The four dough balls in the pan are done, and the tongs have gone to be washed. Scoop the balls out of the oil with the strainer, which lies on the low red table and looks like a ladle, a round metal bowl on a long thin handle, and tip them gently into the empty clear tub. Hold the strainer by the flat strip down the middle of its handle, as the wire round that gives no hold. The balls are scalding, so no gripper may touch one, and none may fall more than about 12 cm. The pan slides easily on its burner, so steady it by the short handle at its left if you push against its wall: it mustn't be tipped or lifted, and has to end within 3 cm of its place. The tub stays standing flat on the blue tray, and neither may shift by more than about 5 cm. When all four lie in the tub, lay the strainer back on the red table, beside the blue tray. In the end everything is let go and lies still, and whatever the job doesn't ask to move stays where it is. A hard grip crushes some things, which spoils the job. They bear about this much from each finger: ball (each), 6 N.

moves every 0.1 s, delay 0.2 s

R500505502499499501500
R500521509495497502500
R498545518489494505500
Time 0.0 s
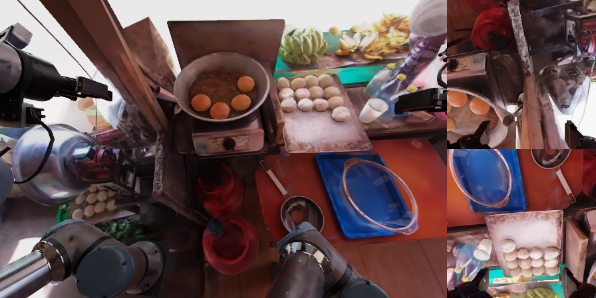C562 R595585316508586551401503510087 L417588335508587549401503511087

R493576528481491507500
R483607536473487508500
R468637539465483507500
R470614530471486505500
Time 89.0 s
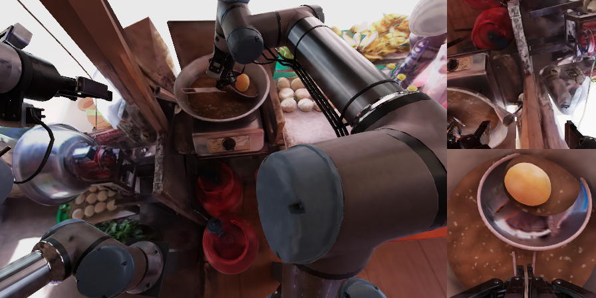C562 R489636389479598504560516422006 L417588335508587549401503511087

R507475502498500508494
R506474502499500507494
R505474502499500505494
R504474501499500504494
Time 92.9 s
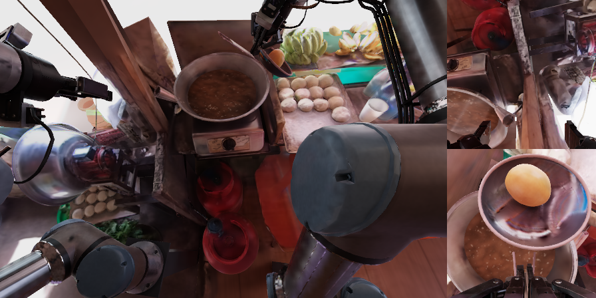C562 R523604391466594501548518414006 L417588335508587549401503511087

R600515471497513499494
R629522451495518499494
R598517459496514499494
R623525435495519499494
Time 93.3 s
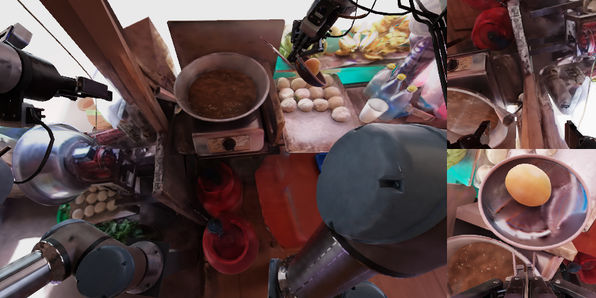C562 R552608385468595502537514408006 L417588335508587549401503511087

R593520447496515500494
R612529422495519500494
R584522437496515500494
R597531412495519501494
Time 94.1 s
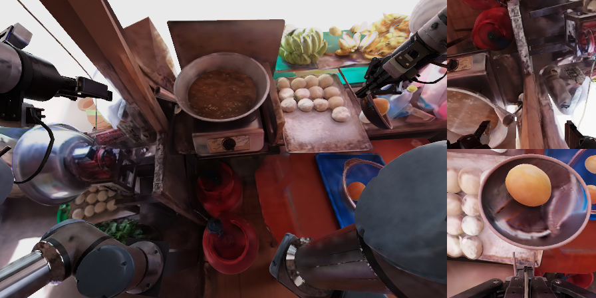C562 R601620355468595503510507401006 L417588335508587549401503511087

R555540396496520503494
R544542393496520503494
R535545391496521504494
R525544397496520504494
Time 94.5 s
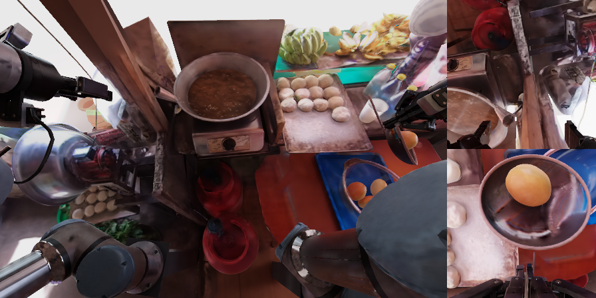C562 R619631328467594506491503400006 L417588335508587549401503511087

R515539413497517503494
R507529435498513503494
R503519458498508502494
R501511476499505501494
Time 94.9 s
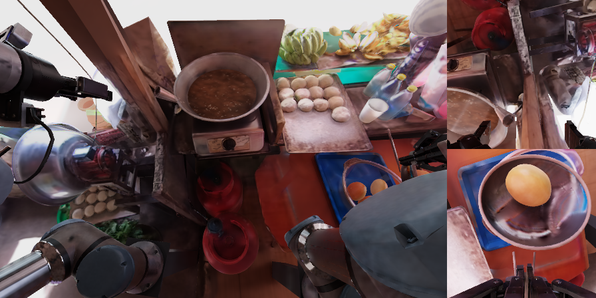C562 R625640307465593508477500403006 L417588335508587549401503511087

R500506488
R500502494
R500501497
hold
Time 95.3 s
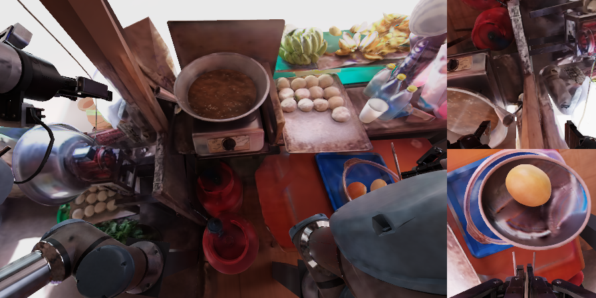C562 R625643299464593509472498404006 L417588335508587549401503511087

hold
hold
hold
hold
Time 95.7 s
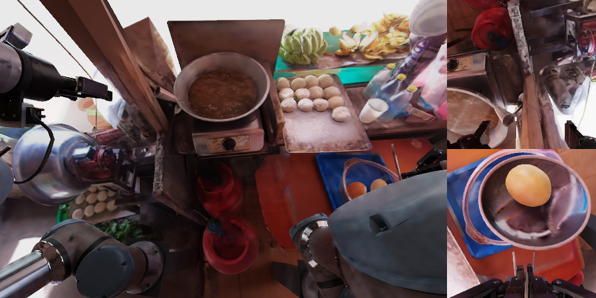C562 R625644298465593509471498404006 L417588335508587549401503511087

hold
R497504500
R494509500
R492513499501500502494
R490516498501500504494
R490518497502500507494
R491519496502500510494
R495518496504500515494
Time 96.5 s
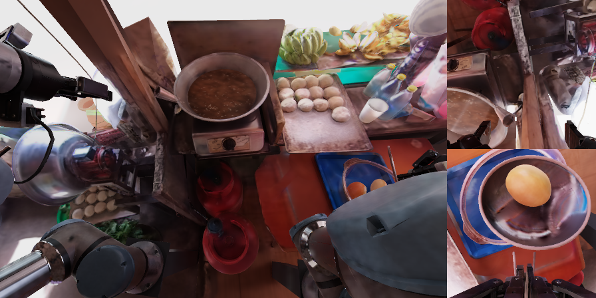C562 R623646298464593509471498404006 L417588335508587549401503511087

R498517497505500519494
R504512497507500523494
R509507497508500526494
R514501496509500526494
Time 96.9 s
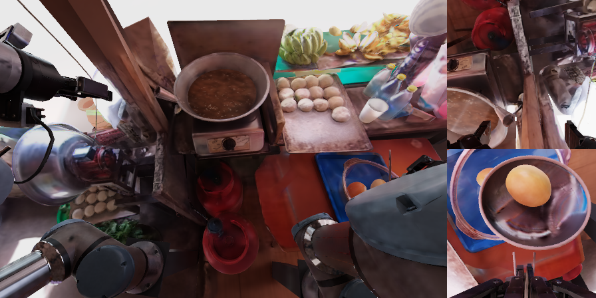C562 R622651297454588512472498404006 L417588335508587549401503511087

R516497495509500526494
R518493495508500524494
R518491495507500523494
R519490495507501522494
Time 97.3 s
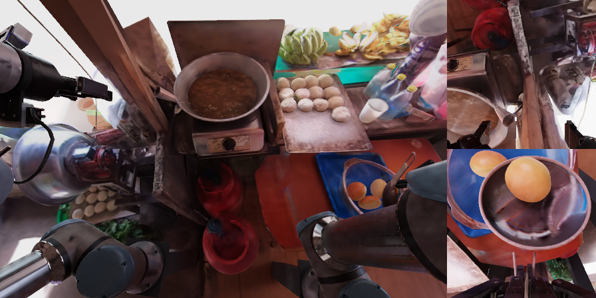C562 R624651296436575517472498404006 L417588335508587549401503511087

R519489495506501521494
R519490495506501520494
R520490495506500520494
R520492494506500519494
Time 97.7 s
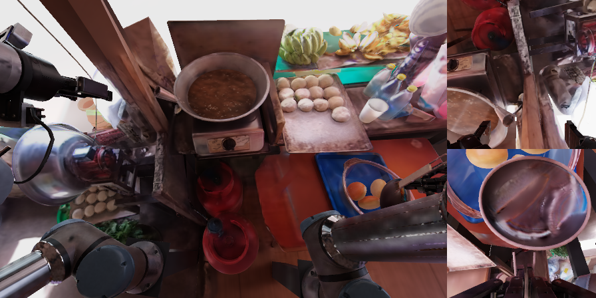C562 R629649295422559521472498404006 L417588335508587549401503511087

R520493494506500519494
R516490495504500511494
R511486497501500503494
R507483498499500496494
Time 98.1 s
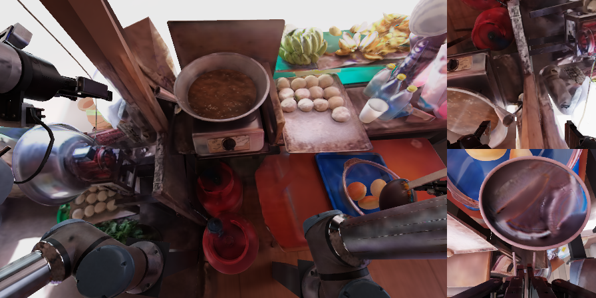C562 R634647293414545524473499404006 L417588335508587549401503511087

R504481499497500490494
R502479500496500486494
R501479500495500484494
R500479501494500481494
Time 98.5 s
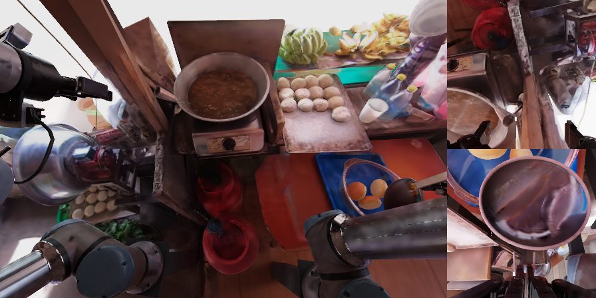C562 R635644293415547524473499404006 L417588335508587549401503511087

R499480501493501479494
R499481500492501476494
R500482500492501474494
R501484500491500472494
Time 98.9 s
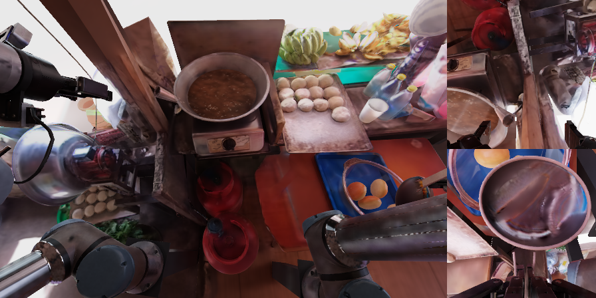C562 R635639293423561521473499404006 L417588335508587549401503511087

R502486500491500471494
R503489499491500471494
R505491499491500471494
R504494499493500478494
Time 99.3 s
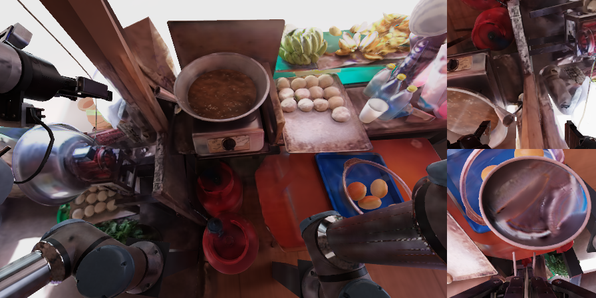C562 R636634293442580515472498404006 L417588335508587549401503511087

R503496499496500485494
R502498500498500491494
R501499500499500495494
hold
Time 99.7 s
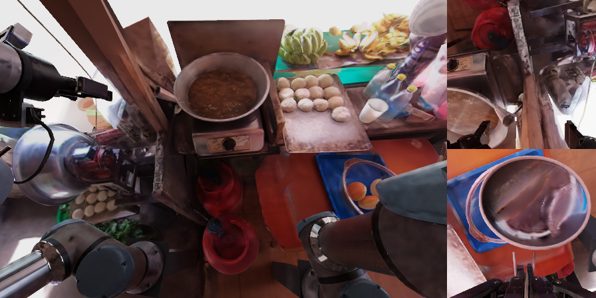C562 R637633293456589511472498404006 L417588335508587549401503511087

hold
hold
hold
hold
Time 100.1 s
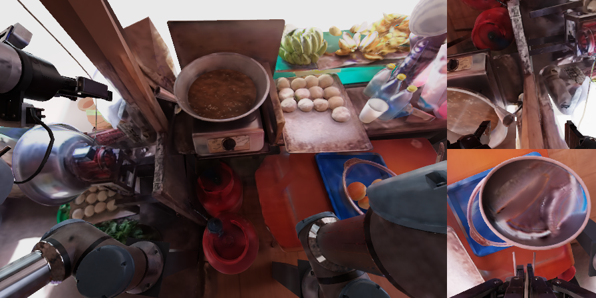C562 R637633293459591510472498404006 L417588335508587549401503511087

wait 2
R499501501
R496504503498501501494
R491509507495501501494
R484515511492501500494
R477521515489502499494
R470527519486502498494
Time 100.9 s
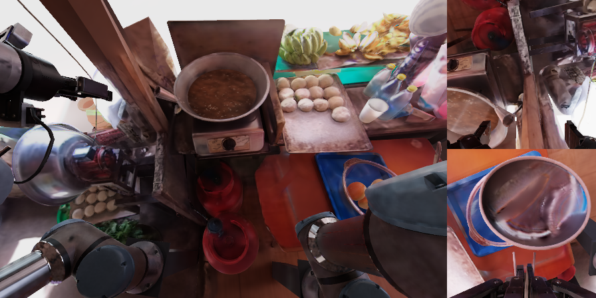C562 R636634293459591509471497404006 L417588335508587549401503511087

R463533522484502497494
R457538524481503495494
R450542525479503493494
R445545525478504490494
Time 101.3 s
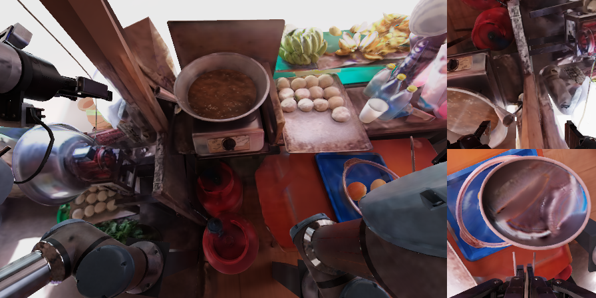C562 R629640298460592500470487406006 L417588335508587549401503511087

R439548523478504488494
R435549521478505485494
R432550518479505482494
R429550515481505479494
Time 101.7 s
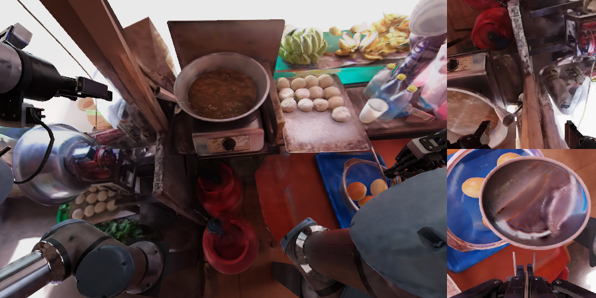C562 R616650304466593484466472410006 L417588335508587549401503511087

R428549511483505476494
R427548507485505474494
R428547502488505472494
R430544498491505472494
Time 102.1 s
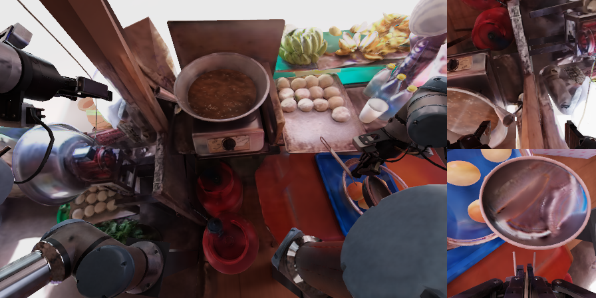C562 R599662308481593470457464417006 L417588335508587549401503511087

R432542494495505471494
R436539491498504472494
R440535488501504473494
R445532486503503474494
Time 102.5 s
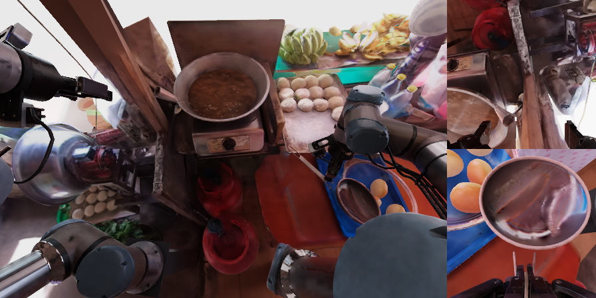C562 R582673308501592462445468422006 L417588335508587549401503511087

R451528485505503476494
R457524485506502479494
R463521485507502482494
R469517487507502485494
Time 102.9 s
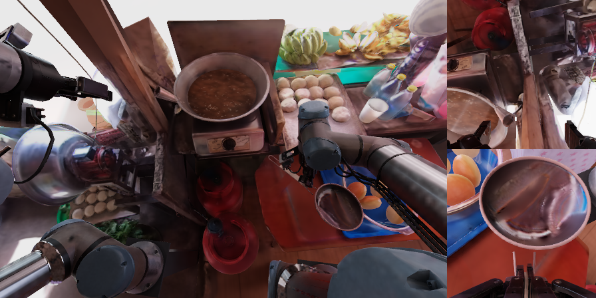C562 R567681304522590463437485424006 L417588335508587549401503511087

R476513489506501488494
R483510492504501491494
R489506495503501494494
R494504497501500497494
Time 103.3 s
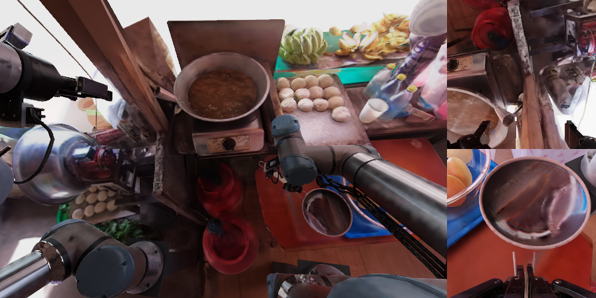C562 R561685302532589467435495424006 L417588335508587549401503511087

R497502498
R499501499
hold
hold
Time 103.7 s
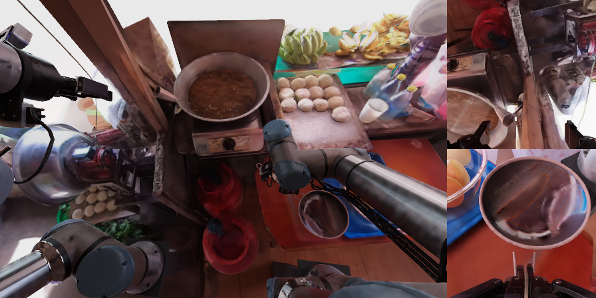C562 R559686301535588469435499424006 L417588335508587549401503511087

hold
R500506500500504500494
R500511500500507500494
R500516500500510500494
R500519500500512500494
R499521500500512499494
R499521500500512499494
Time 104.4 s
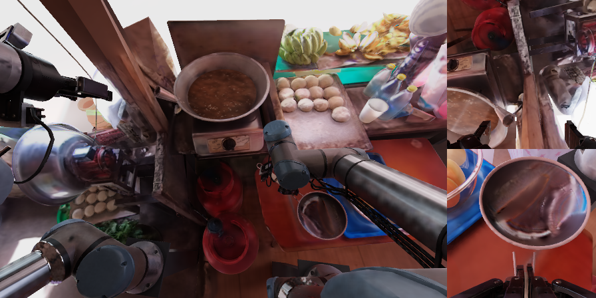C562 R559688300534588467431499427006 L417588335508587549401503511087

R499522501500512499494
R500522501500511499494
R500522501500510500494
R500522501500509500494
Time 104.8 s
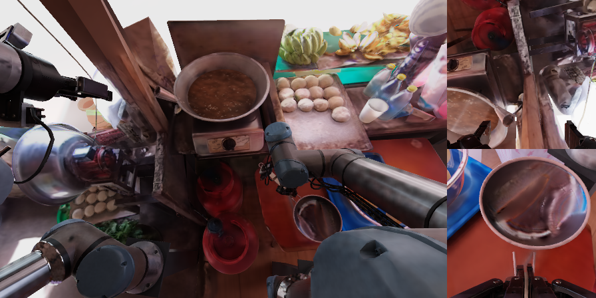C562 R558693300531588464425499434006 L417588335508587549401503511087

R500516501500507500494
R500516501500506500494
R500515500500506500494
R500514500500505500494
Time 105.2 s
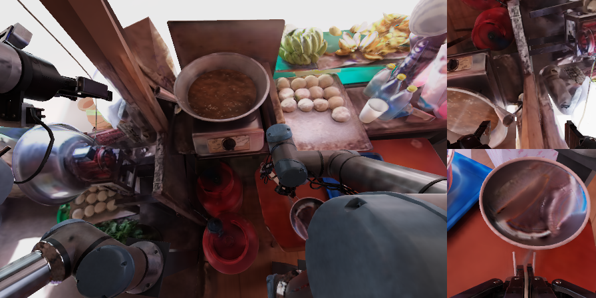C562 R558698300528588461420499440006 L417588335508587549401503511087

R500514500500504500494
R500513500500504500494
R500513500500504500494
R500511500500503500494
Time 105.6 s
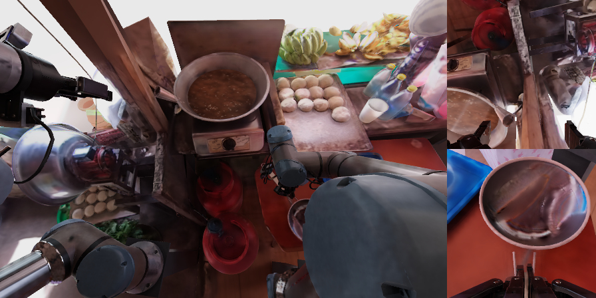C562 R558702300527588460418500443006 L417588335508587549401503511087

R500510501
R500510501
R500509501
R500509500
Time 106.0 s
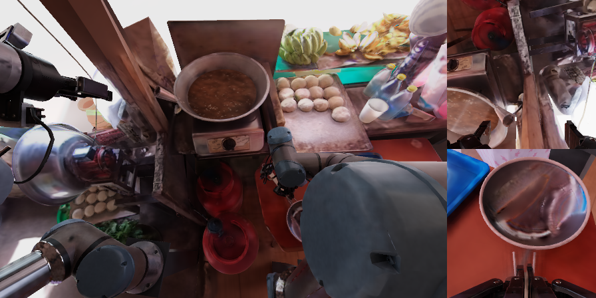C562 R558705300526588459416500445006 L417588335508587549401503511087

R500508500500501500494
R500508500
R500507500
R500506500
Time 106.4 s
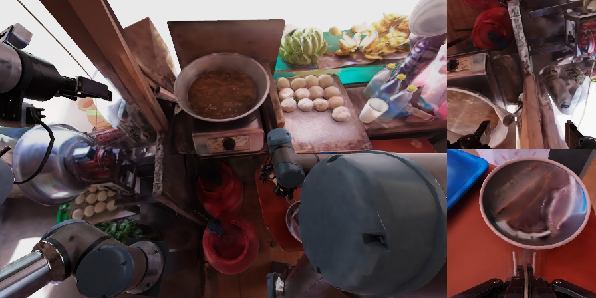C562 R558707300526588459416500446006 L417588335508587549401503511087

R500506500
R500505500
R500505500
R500504501
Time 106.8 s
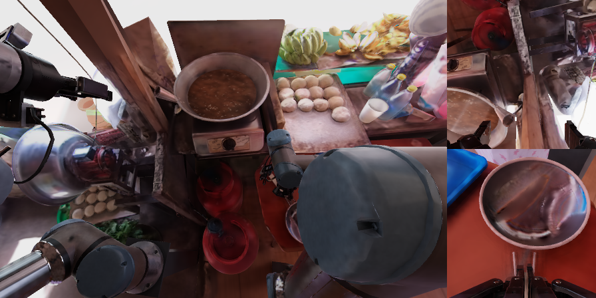C562 R558708300526588459416500446006 L417588335508587549401503511087

R500504501
R500503501
R500504501
R500504500
